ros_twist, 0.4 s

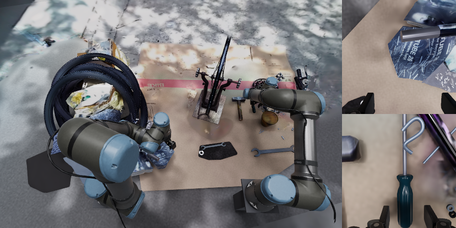R 734 -606 56, -1 0 -100, -5 -100 0, 48. L 283 112 321, 0 0 -100, 64 77 0, 87. Camera -152 46 1423, 50 3 -86, 3 -100 -2

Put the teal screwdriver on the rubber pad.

right_twist: {linear: {x: -0.001, y: 0.002, z: -0.035}, angular: {x: 0.02, y: -0.01, z: -0.02}}
right_gripper: {position: 0.048}
left_twist: {linear: {x: 0.000, y: 0.000, z: 0.000}, angular: {x: 0.00, y: 0.00, z: 0.00}}
left_gripper: {position: 0.087}
